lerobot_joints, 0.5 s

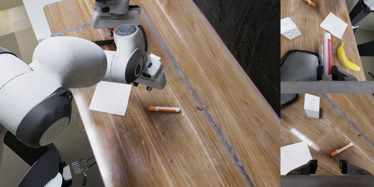R joints 13 30 14 -113 -31 142 56, 559 11 121, 14 -16 -98, 61 -76 21, 46. L joints 22 30 -15 -111 -3 123 149, 556 300 118, -27 -22 -94, -96 9 26, 17. Camera 318 -509 1042, 21 46 -86, 92 -40 0
{"right_j1.pos": 13.0, "right_j2.pos": 30.0, "right_j3.pos": 14.2, "right_j4.pos": -113.4, "right_j5.pos": -31.1, "right_j6.pos": 141.8, "right_j7.pos": 56.3, "right_grip.pos": 59, "left_j1.pos": 22.4, "left_j2.pos": 30.5, "left_j3.pos": -15.3, "left_j4.pos": -110.7, "left_j5.pos": -3.4, "left_j6.pos": 122.6, "left_j7.pos": 149.0, "left_grip.pos": 22}

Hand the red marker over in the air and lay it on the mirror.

{"right_j1.pos": 11.8, "right_j2.pos": 36.2, "right_j3.pos": 10.0, "right_j4.pos": -107.0, "right_j5.pos": -15.8, "right_j6.pos": 139.9, "right_j7.pos": 80.8, "right_grip.pos": 58, "left_j1.pos": 29.6, "left_j2.pos": 40.1, "left_j3.pos": -18.8, "left_j4.pos": -103.0, "left_j5.pos": 2.3, "left_j6.pos": 128.2, "left_j7.pos": 159.4, "left_grip.pos": 0}
